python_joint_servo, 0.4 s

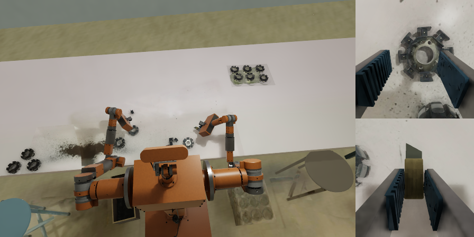R joints 120 -82 -87 -96 34 108 -47, 464 -233 73, 27 42 -87, 84 -55 0, 19. L joints -118 -91 103 -97 -17 113 37, 539 295 72, 13 -22 -97, -85 -53 0, 48. Camera -177 -35 1320, 51 -3 -86, -8 -100 -2
right.servo_j([2.092, -1.425, -1.514, -1.667, 0.596, 1.883, -0.822])
right.gripper.move(0.019)
left.servo_j([-2.058, -1.595, 1.804, -1.694, -0.297, 1.975, 0.640])
left.gripper.move(0.048)

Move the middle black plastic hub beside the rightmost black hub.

right.gripper.move(0.000)
left.servo_j([-2.047, -1.591, 1.807, -1.638, -0.292, 1.909, 0.660])
left.gripper.move(0.047)
